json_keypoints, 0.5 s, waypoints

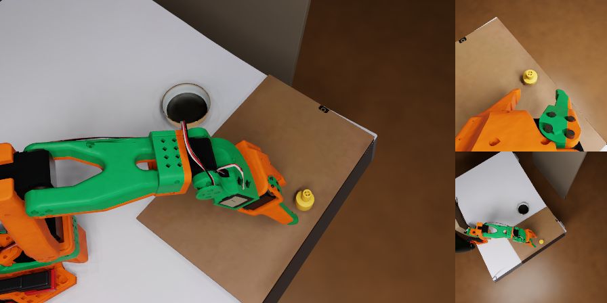R 285 43 63, 59 10 -80, 18 -98 1, 42. Camera 203 -145 544, 4 46 -89, 100 -7 0
{"arm": {"points": [214.6, 30.5, 159.9, 279.2, 73.0, 63.0, 290.6, 12.4, 63.7]}}

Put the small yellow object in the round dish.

{"arm": {"points": [249.4, 40.0, 117.8, 310.2, 82.0, 18.5, 321.7, 22.5, 18.9]}}
